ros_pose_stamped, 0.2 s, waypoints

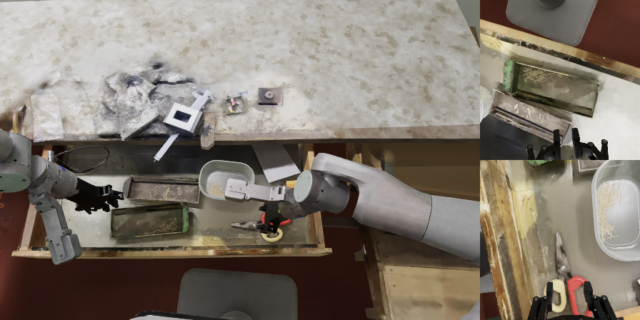R 313 -63 81, 2 35 -93, 99 -13 -3, 41. L 311 303 147, -1 -26 -97, -37 90 -24, 16. Camera 134 -12 843, 40 2 -92, 5 -100 0
right_pose: {position: {x: 0.3127, y: -0.0629, z: 0.0811}, orientation: {x: -0.741, y: -0.646, z: -0.126, w: 0.130}}
right_gripper: {position: 0.0410}
left_pose: {position: {x: 0.3105, y: 0.3034, z: 0.1473}, orientation: {x: 0.188, y: -0.974, z: 0.127, w: 0.028}}
left_gripper: {position: 0.0164}

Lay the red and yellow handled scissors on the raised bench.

right_pose: {position: {x: 0.3078, y: -0.0607, z: 0.0661}, orientation: {x: -0.698, y: -0.695, z: -0.121, w: 0.123}}
right_gripper: {position: 0.0423}
left_pose: {position: {x: 0.3106, y: 0.3033, z: 0.1473}, orientation: {x: 0.187, y: -0.974, z: 0.128, w: 0.028}}
left_gripper: {position: 0.0177}
